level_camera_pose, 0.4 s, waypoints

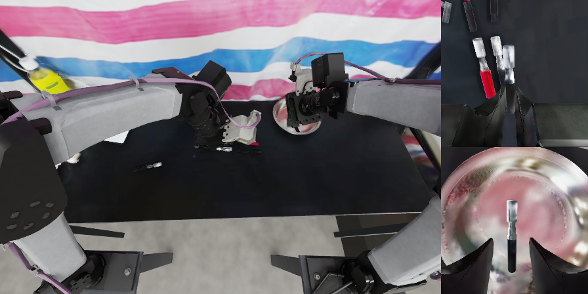R 238 531 367, -14 86 49, 96 0 27, 40. L -22 501 262, 41 91 -3, -17 4 -98, 9. Camera 551, -1 89 46, 100 1 0
R560633342486586549596500527040 L494625316541591497483504402009

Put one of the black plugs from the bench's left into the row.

L495632315538592500500500400000
